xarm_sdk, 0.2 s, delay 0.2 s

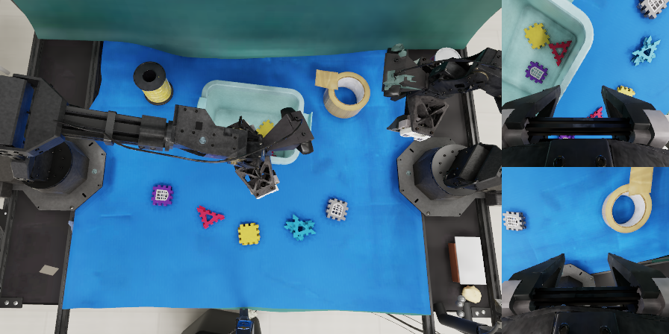R 104 -294 190, 5 21 -98, 98 -18 1, 60. L -6 -9 147, 7 -22 -97, -91 -41 3, 60. Camera -158 20 819, 21 -2 -98, 1 -100 2
right.set_servo_cartesian([103.6, -293.7, 190.2, 179.7, -12.6, 79.4])
right.set_gripper_position(842)
left.set_servo_cartesian([-5.6, -9.3, 146.7, 178.5, -13.1, -65.5])
left.set_gripper_position(844)

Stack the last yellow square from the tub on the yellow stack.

right.set_servo_cartesian([103.7, -293.8, 190.1, 179.7, -12.6, 79.4])
right.set_gripper_position(850)
left.set_servo_cartesian([97.7, -30.8, 131.3, 176.9, -18.0, -51.3])
left.set_gripper_position(850)
